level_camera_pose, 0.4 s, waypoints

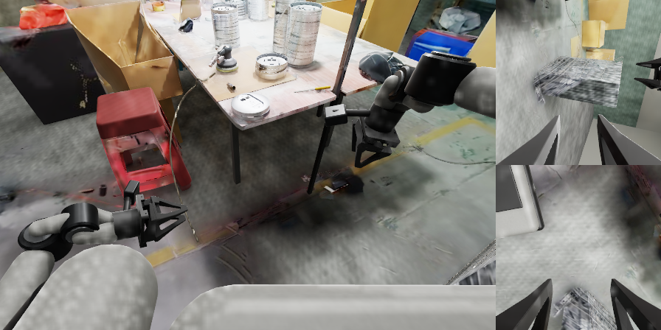R 247 386 406, -13 99 2, 17 0 99, 50. L -157 473 310, 85 32 43, 29 -95 14, 32. Base. Camera 505, -1 71 70, 100 1 0
R562596351487599502517500599050 L461618327585532543529405514032 B500500500

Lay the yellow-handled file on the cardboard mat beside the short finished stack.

L461618327585532542529405515032 B518492506
